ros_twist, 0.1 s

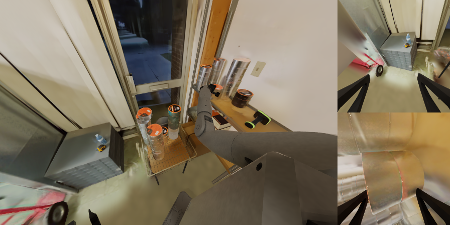R 389 -996 68, -15 -90 -42, 8 41 -91, 90. L 444 249 37, 93 0 -38, -11 -95 -28, 89. Base. Head -51 43. Camera 180 -6 601, 47 -56 -68, -77 -63 -1

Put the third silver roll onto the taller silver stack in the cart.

right_twist: {linear: {x: -0.007, y: 0.014, z: 0.030}, angular: {x: -0.44, y: 0.08, z: -0.02}}
right_gripper: {position: 0.083}
left_twist: {linear: {x: 0.000, y: 0.000, z: 0.000}, angular: {x: 0.00, y: 0.00, z: 0.00}}
left_gripper: {position: 0.089}
cmd_vel: {linear: {x: 0.000, y: 0.000}, angular: {z: 0.00}}
head: {pan: 0.00, tilt: 0.00}
